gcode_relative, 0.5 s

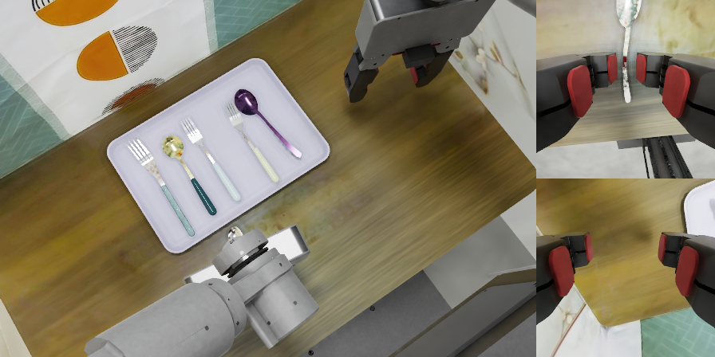R 442 -293 112, 0 0 -100, 35 94 0, 106. L 293 115 13, 0 -1 -100, -19 -98 1, 38. Camera 222 128 1032, 20 -14 -97, -56 -83 0

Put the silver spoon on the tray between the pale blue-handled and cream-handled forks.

T1 G91 G1 X0.0 Y0.0 Z0.0 A0.0 B0.0 C0.0 S105.9
T2 G91 G1 X0.6 Y0.3 Z-3.2 A-0.1 B0.0 C0.1 S20.2
